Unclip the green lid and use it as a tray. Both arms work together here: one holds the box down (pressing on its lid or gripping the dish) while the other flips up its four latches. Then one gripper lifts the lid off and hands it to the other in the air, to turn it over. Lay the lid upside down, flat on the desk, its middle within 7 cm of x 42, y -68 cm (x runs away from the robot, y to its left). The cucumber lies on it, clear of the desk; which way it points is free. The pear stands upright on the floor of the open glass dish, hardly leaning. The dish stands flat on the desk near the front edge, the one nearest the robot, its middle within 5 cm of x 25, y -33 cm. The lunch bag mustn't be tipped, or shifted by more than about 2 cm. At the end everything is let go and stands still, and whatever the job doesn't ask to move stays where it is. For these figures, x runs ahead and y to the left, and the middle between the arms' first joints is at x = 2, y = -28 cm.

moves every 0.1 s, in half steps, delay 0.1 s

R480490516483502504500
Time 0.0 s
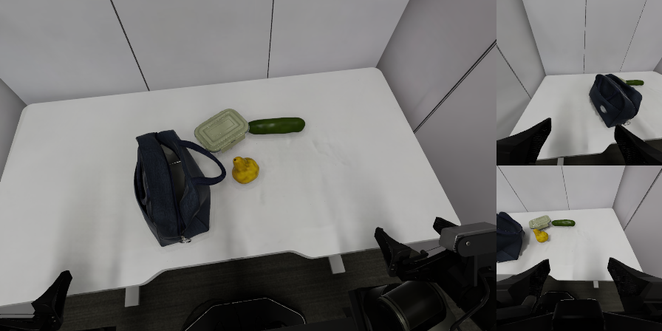C561 R564617284483555582598505517100 L415610266500549587600500500100

R462480532467502508500
R430468560448510516500
R406458581439516521500
R390470596441524521500
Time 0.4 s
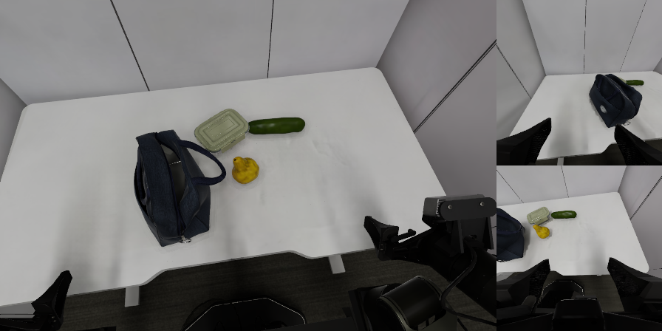C561 R558615290483571568599512513100 L415610266500549587600500500100

R385484601447532520500
R391504602454538513500
R389516602458538511500
R384530595464538512500
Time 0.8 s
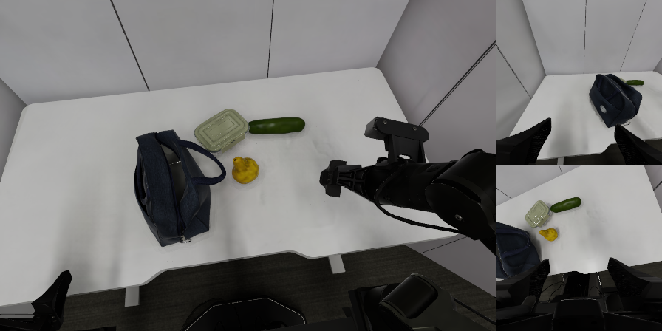C561 R541614306486588545597520491100 L415610266500549587600500500100

R384540593466540512500
R387554589471540511500
R389562585473540509500
R392574578475540507500
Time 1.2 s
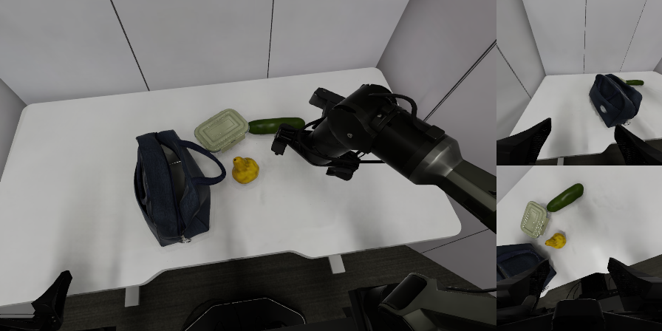C561 R523623321490596528592519465100 L415610266500549587600500500100

R395582572477540507500
R400592565479540506500
R402598559479540504500
R418588547483534504500
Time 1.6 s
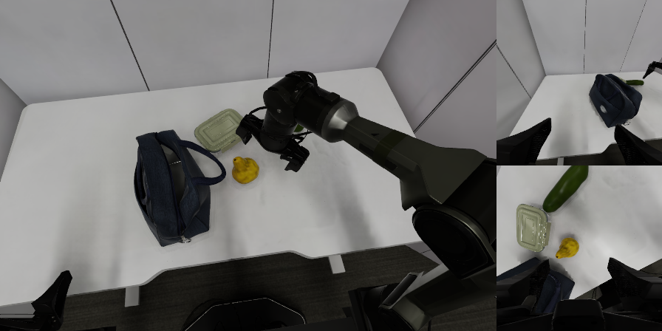C561 R507638333494598516581514443100 L415610266500549587600500500100

R433574536488528503500
R459542521494516503500
R478516512498508502500
R489500505
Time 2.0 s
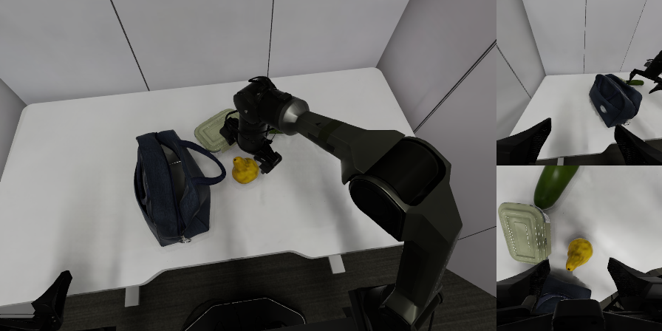C561 R498650338496599510573510432100 L415610266500549587600500500100

R491496505
R494498503
R496500502
hold
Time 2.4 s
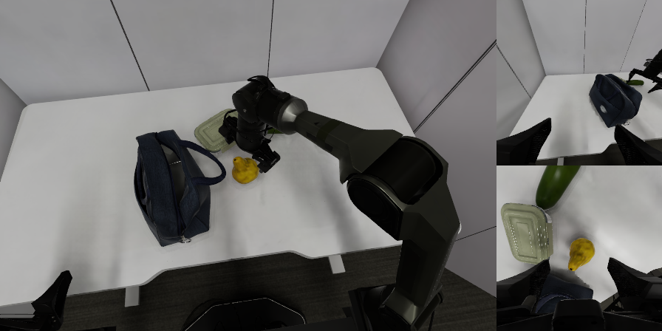C561 R497650338495599510572511431100 L415610266500549587600500500100

hold
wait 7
R498514498
R498528498498500498500
R498552496495498495500
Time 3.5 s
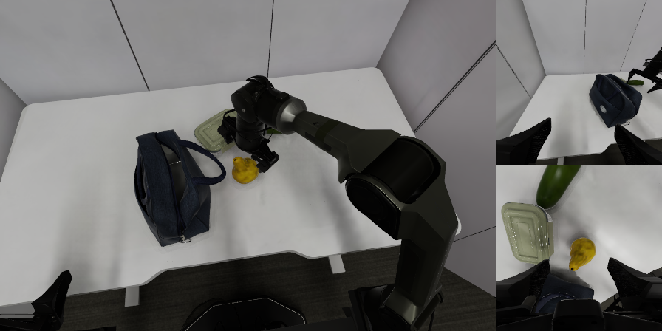C561 R496650338495599510572511431100 L415610266500549587600500500100

R501570494493498495500
R501576494495498495500
R501574494497498496500
R500564496
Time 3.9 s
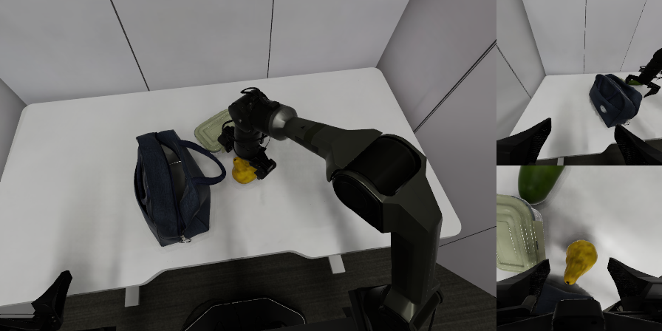C561 R496660338497600507572507431100 L415610266500549587600500500100

R502558496
R504538498
R504522498
R504510498500500500495
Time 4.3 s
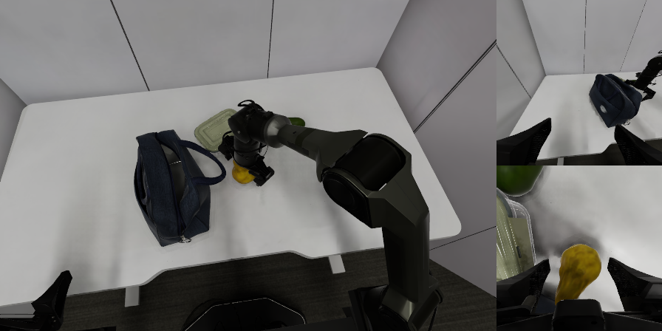C561 R496668337498600506573506431100 L415610266500549587600500500100

R504506498500500500495
R506506499498500498491
R506506497498500498491
R506506499498500498491
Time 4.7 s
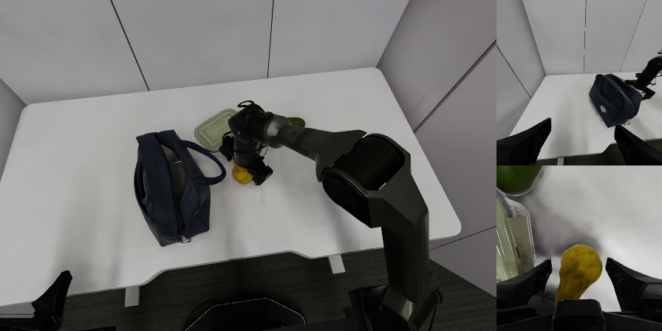C561 R495669337498600506572506431090 L415610266500549587600500500100

R504502500500500500491
R504502500500500500491
R504502500500500500491
R506502499500500500491
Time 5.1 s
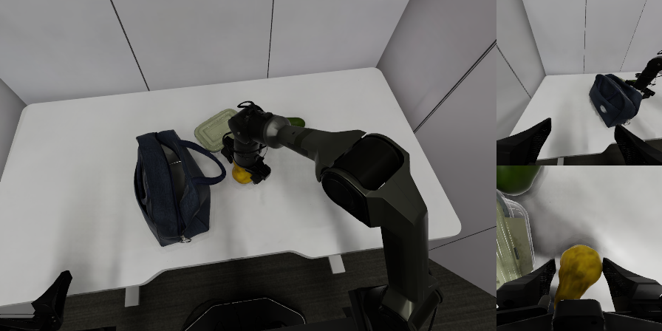C561 R496669337498600506573506431077 L415610266500549587600500500100

R506502499500500498491
R506502499500500498491
R506502499500500498491
R506502499500500500491
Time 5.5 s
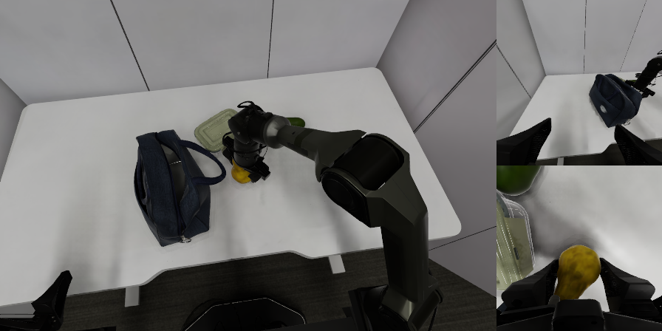C561 R496669337498600506572506431066 L415610266500549587600500500100

R506502499500500500491
R506502499500498500491
R506502499500498500495
R506502499500500498495
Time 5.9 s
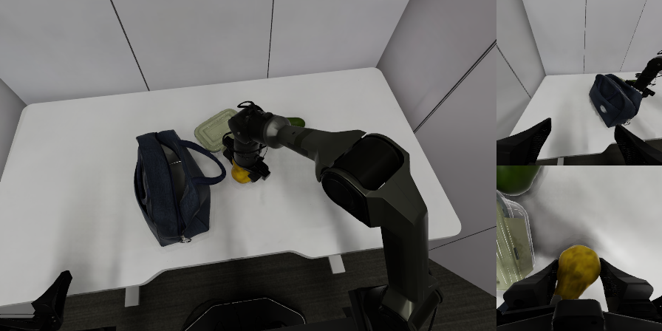C561 R496669337498600506572506431063 L415610266500549587600500500100

R506488499500500498495
R506476499500500500506
R504464498
R504452500
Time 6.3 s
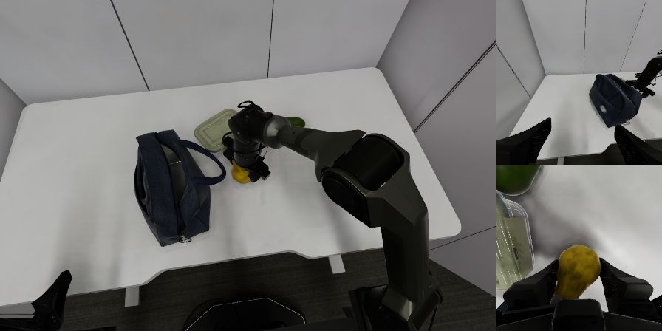C561 R496668337498600506572506431063 L415610266500549587600500500100

R504460502
R504472502
R504484502
R504486500
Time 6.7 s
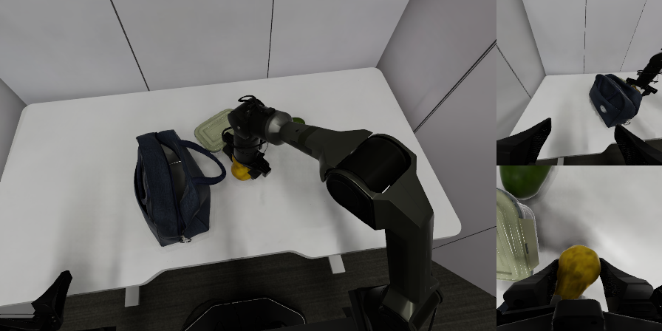C561 R496664337498600506572506431063 L415610266500549587600500500100

R502488502
R502490502
R502492502
R502492502
R502492500
R500492500
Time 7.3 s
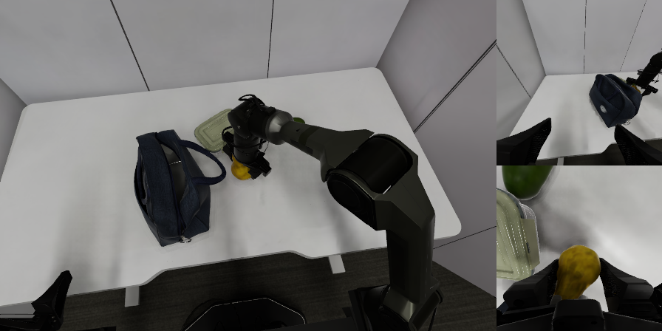C561 R496664337498600506572506431063 L415610266500549587600500500100

R500494500
hold
hold
R519498508500490500500
R537498514500482500500
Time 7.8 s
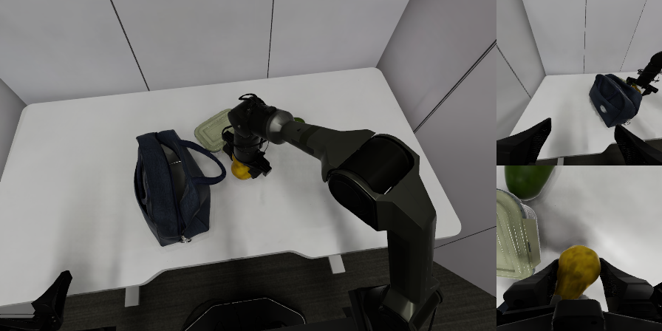C561 R496663337498600507573506432063 L415610266500549587600500500100

R568502524500468498500
R591508531500460498500
R603510534500454498500
R602508536500450500500
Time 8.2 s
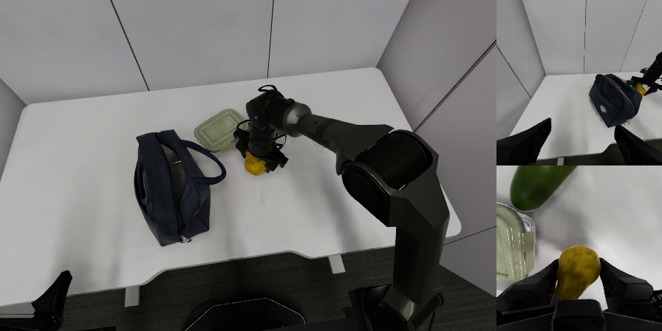C561 R506662341497600505583505445063 L415610266500549587600500500100

R600506536502450502500
R598508536502448502500
R598508536502450500500
R600508536500450500500
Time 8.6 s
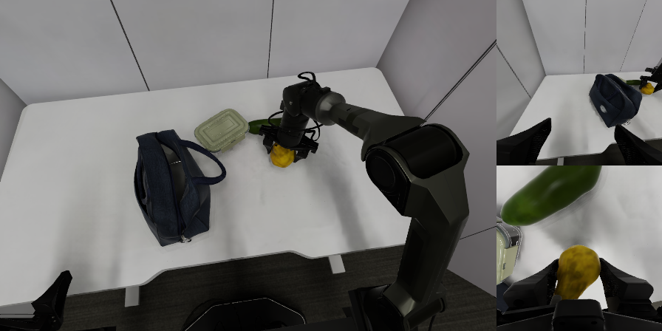C561 R522663347495600503595506469063 L415610266500549587600500500100

R583518528500458500500
R568530522500466500500
R539540511498478500500
R518546504498488500500
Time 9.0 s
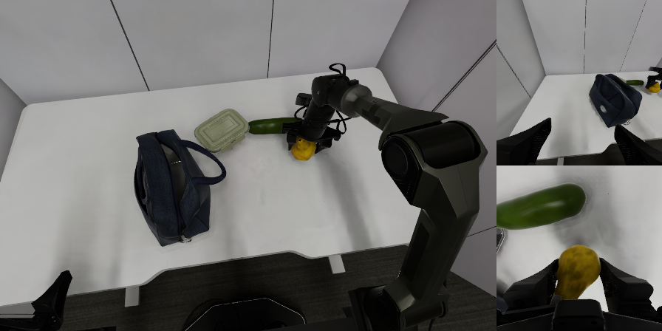C561 R535664352493600503599507491063 L415610266500549587600500500100

R506536501
R504526498
R504520497498500500529
R504518497498500500529
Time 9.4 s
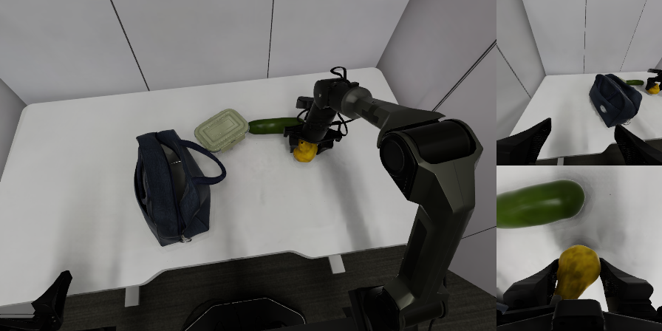C561 R536667352493600502600507495069 L415610266500549587600500500100

R504518497498500500517
R504516497
R504518497
R504516497
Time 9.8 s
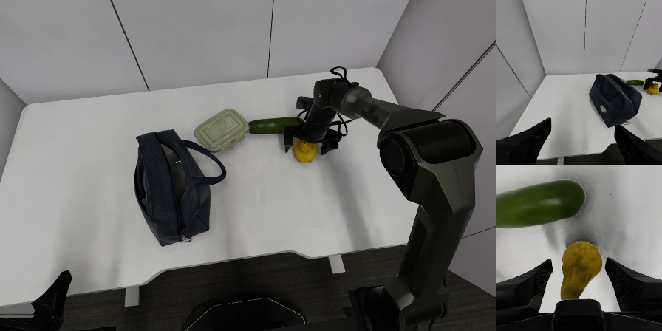C561 R536667352493600502600507495091 L415610266500549587600500500100

R504516497
R504518497
R504518497
R504516497
R504516497
R504518497
R504516497
R504516497
R504518497
R504518497
R504516497
R504516497
R504516497
R504518497
R504518497
R504514498
R504512498
R504512498
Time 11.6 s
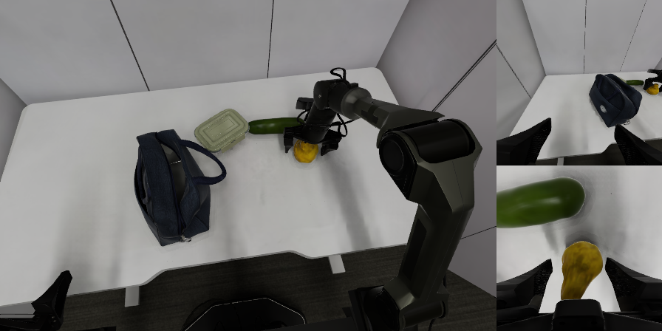C561 R536668352493600502600507495091 L415610266500549587600500500100

R504512498
R504512498
R504512498
R504512498
R502510498
R500506498
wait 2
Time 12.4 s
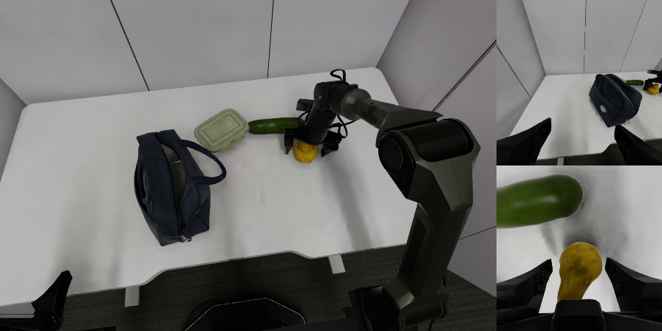C561 R536669352493600501600507495091 L415610266500549587600500500100

hold
R500488500
R500474500
R500442500502502500500
R500412502506502501500
R495382505514500504500
R491370505520498504500
R467378504539486507500
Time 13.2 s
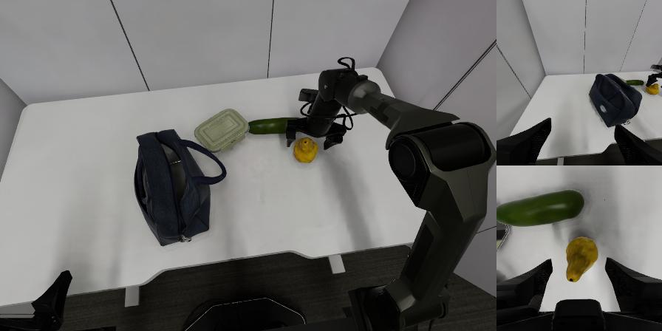C561 R536657352492600505600509495091 L415610266500549587600500500100

R445392504556476507500
R423416505568466508500
R414434510573460509500
R404460511573456509505
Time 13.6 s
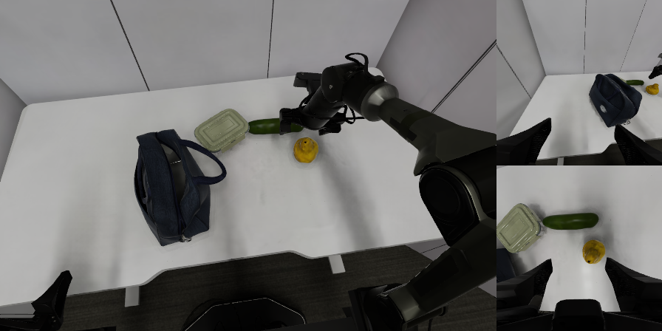C561 R527642352485594530599513510091 L415610266500549587600500500100

R396478510573452509505
R388514509568450508500
R384540508561450509500
R388568507549454508500
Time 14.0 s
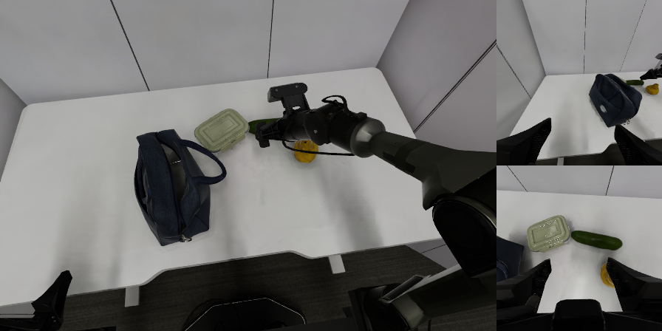C561 R511642352469577556592509538095 L415610266500549587600500500100

R399590504540458505500
R417584502528466503500
R434570500520474504500
R458534501514484504500
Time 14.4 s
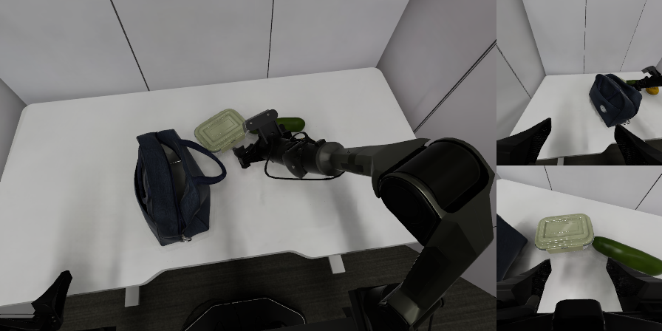C561 R497658353455565561582502557095 L415610266500549587600500500100

R474510499508490503500
R486496498506494501500
R488494499504494500500
R488494499
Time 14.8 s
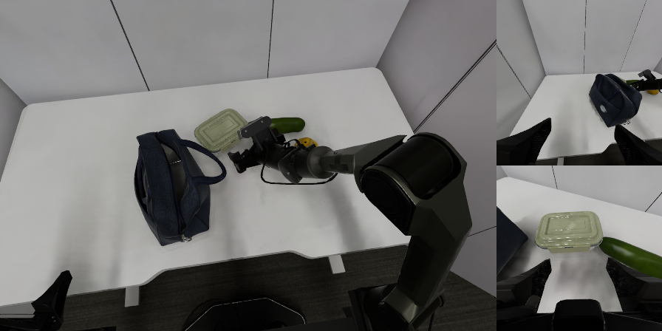C561 R494661353452563562580501560095 L415610266500549587600500500100

R490494499
R490494499
R490494499
R490494499
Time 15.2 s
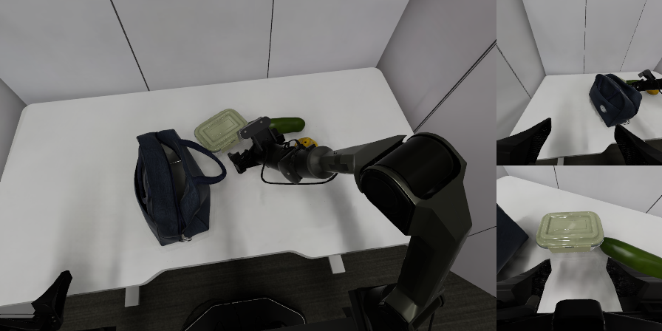C561 R494661353452563561579500561095 L415610266500549587600500500100

R490494499
R490494499
R492494499
R490494499
R492494499
R492494499
R492494499
R492494499
R492494499
R492494499
R492496499
R492496499
R494496499
R494496499
R494496499
R494496499
R484506502
R473516505
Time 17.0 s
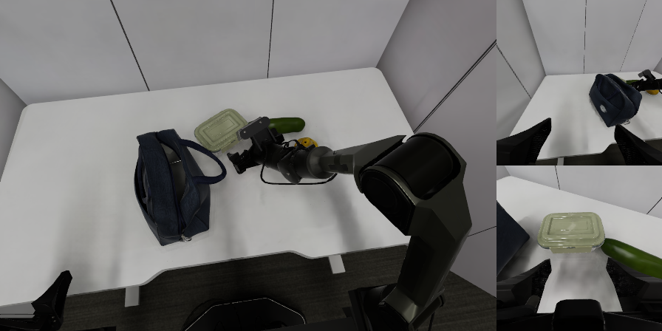C561 R493661352451562561578500562095 L415610266500549587600500500100

R473516507
R474510513
R478506516
R478504516
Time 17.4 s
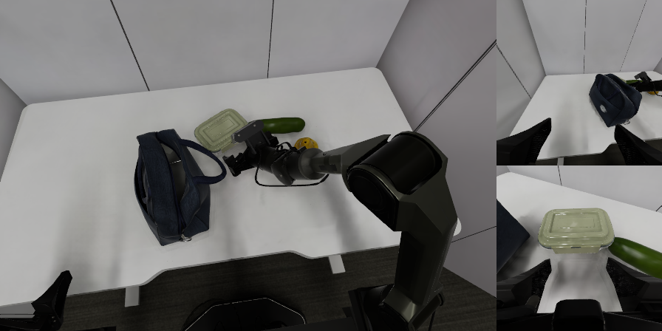C561 R490665353451563560578501563095 L415610266500549587600500500100

R480502512
R482500514
R484498516
R484498518
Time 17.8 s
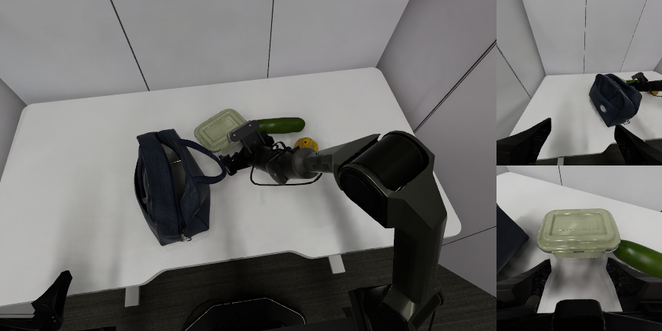C561 R487666354451562561578501563095 L415610266500549587600500500100

R488498515
R493498509500500500478
R496500503500500500478
R498500502500500500488
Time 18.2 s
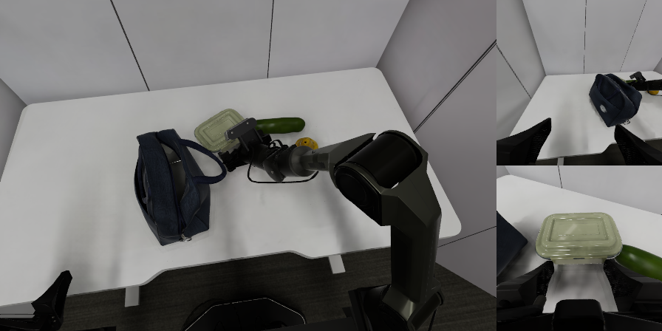C561 R486666356450561561578501563084 L415610266500549587600500500100

R498498504500500500491
R498498504500500500491
R498498504500500500491
hold
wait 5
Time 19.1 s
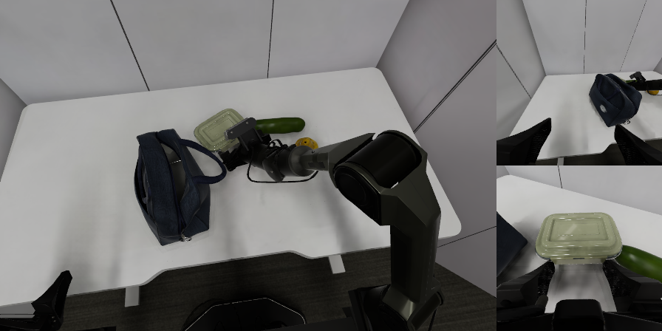C561 R485666356450561561578501563082 L415610266500549587600500500100

hold
hold
R507500491
R515500480
R529500463
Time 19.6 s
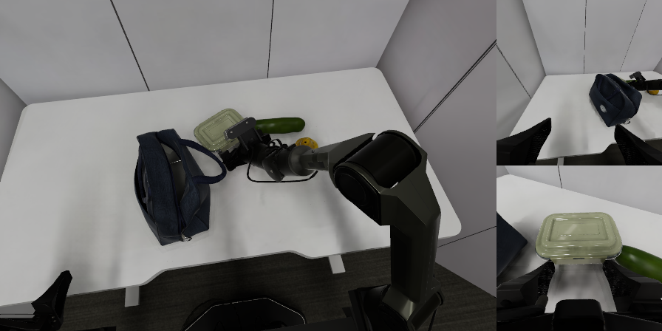C561 R485666356450562561578501563082 L415610266500549587600500500100

R538500448
R548500437500496500490
R552500434500494500490
R557500430500488500490 L513494512505514507500
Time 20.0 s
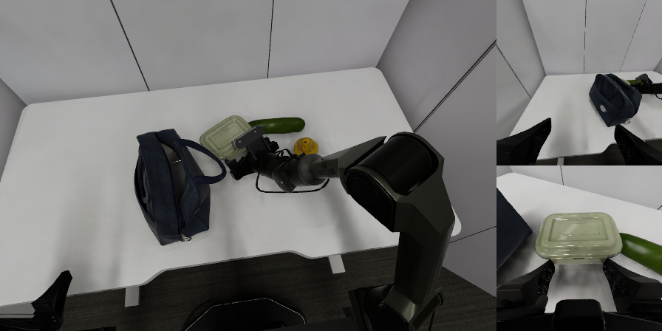C561 R491666348450562561577500564082 L415610266500549587600500500100

R561500429500484500490 L526490521509528513500
R565498429498482498490 L550482540515552524487
R563498427498480498490 L568476556521568529487
R561498425497480496490 L589480567520576535483
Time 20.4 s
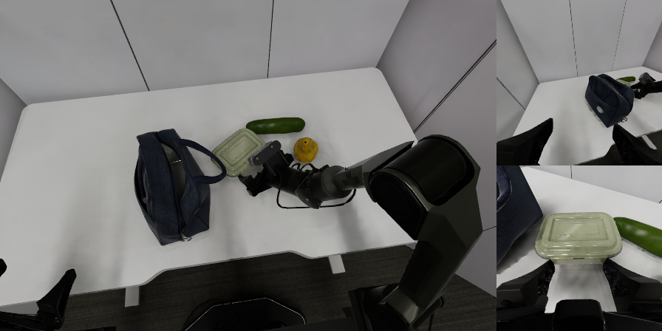C561 R500666337445562555571500570082 L420608269512545589598509482091

R558496422495478495490 L598484572520576539489
R554496420493476493490 L612494576521574545483
R550496417491476491490 L622500577521574545488
R547498413491476489490 L634514576523570547483
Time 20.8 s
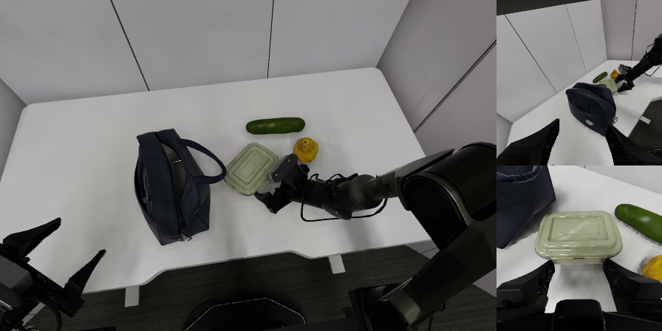C561 R509666325441566546562500579082 L436607280539544581576534445069

R543498410491476489490 L640522575525566545488
R537498408491478489490 L643534571531562546482
R531496407493478489490 L641540567533558542488
R525498406493484489490 L642546559536556539483
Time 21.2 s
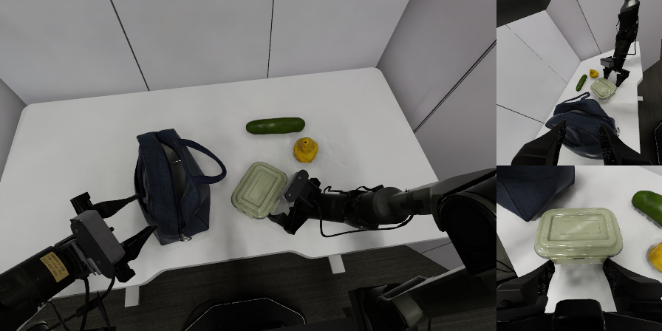C561 R515665311440572535550500587082 L458614291555549567538557427047

R521498406493488491490 L643550551538554535488
R514498417495492491490 L640560543540552533483
R510498431497494494490 L639568537545550532488
R505500456 L632582528547546530483
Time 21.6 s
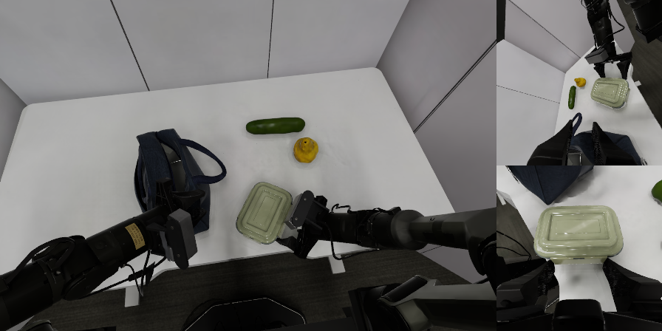C561 R519665297442577528544500590082 L481626298564552557499574433025

R505500476 L626584521547546526489
R501498490500502502516 L618594508548544524489
R501498494500502502516 L609598499546542522494
R511486489500500502510 L568584490528530521493
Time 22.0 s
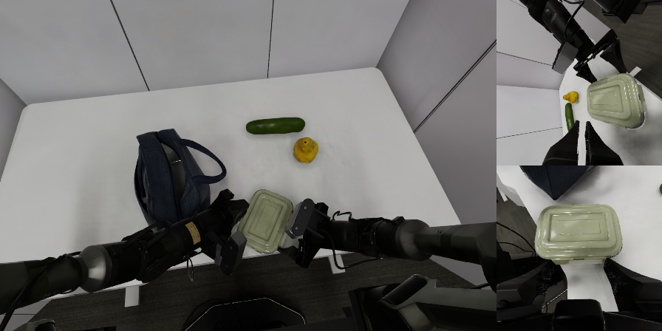C561 R519665294443577527543500590091 L500644299569551551470585456005

R522476484 L530566485510518521500
R532478482517480496494 L498552484493508521500
R541486479533460490494 L484550482485502522500
R534494484548444488491 L474556479481500526500
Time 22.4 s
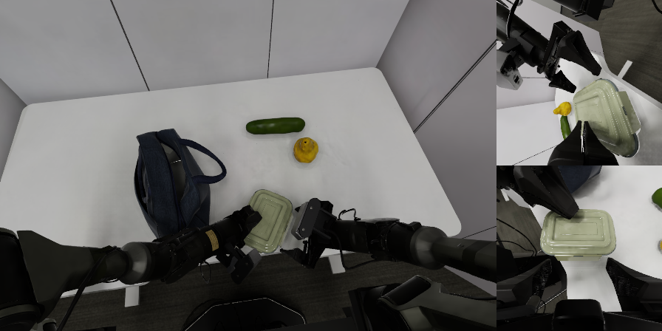C561 R521661293441576528538495592093 L505655297569556546455583466000

R524494487556436489493 L469556476481500528500
R515496494560434489490 L463564471476500531500
R510496497562434489493 L452578466473500537500
R504498500562434487490 L454576466474498533500
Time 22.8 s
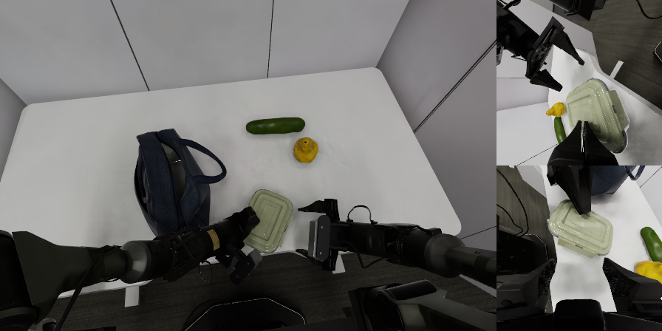C561 R526660293436571531504463593081 L504657296565562543450578463000

R502500502560436489493 L456572467478498530500
R497500508561438491490 L457570469479498526500
R493498511561438493493 L457570469479500526500
R488496519565440494491 L458570467479500526500
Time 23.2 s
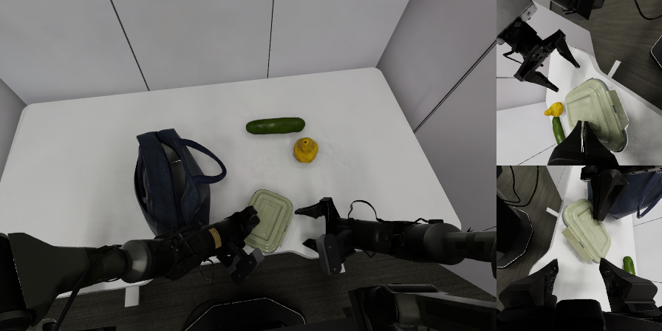C561 R527660295430565529470436571068 L504657296563564543449577462000

R485492524567442496494 L458570467479500526500
R487494525559452497494 L458570467479500524500
R487492523550462500500 L458570467479500524500
R492494513528480501500 L458570467479500524500
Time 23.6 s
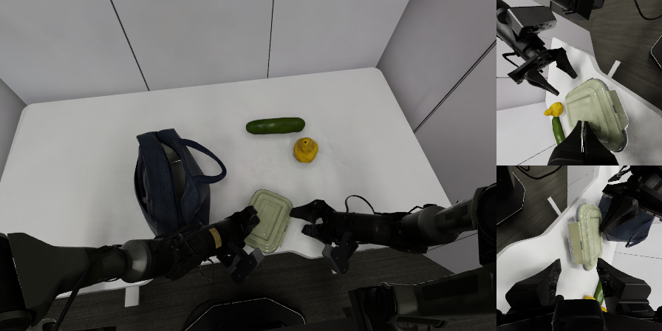C561 R525660298423558526450419531059 L504657296563564543449576461000

R495496505514492502500 L458570465481500526500
L458570465481500526500
L458570467481502526500
L457570469479500524500
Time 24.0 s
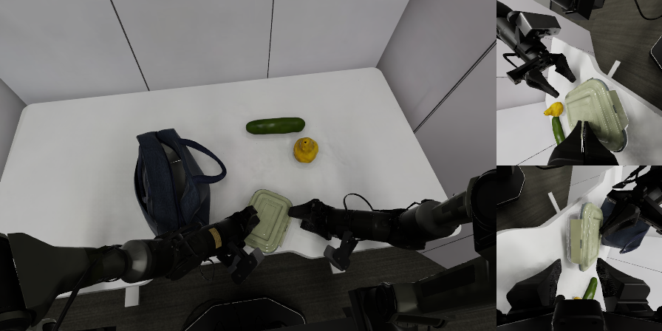C561 R524660299421556526448417519059 L504657296563564543449576461000

L458570467479500524500
L460570465479502524500
L458570467481502526500
L458570467481500526500
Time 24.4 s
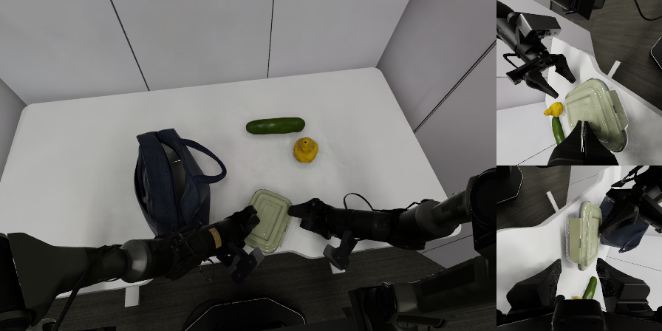C561 R524660300421555527449416520058 L504657296563564543449576461000

L458570467481500526500
L458570467481500526500
L458570467479500524500
L458570467479500524500
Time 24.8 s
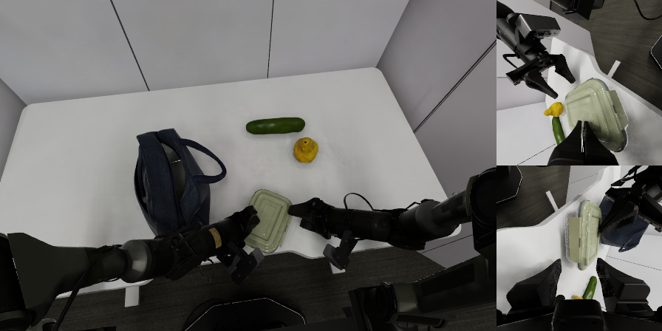C561 R524660300421555527449416520058 L504657296563564543449576461000

R490512501498496500500 L458570467481500524500
R479524506500492500500 L458570467481500526500
R471522511500492500500 L458570467481502526500
R468514516504494500500 L457570469481500524500
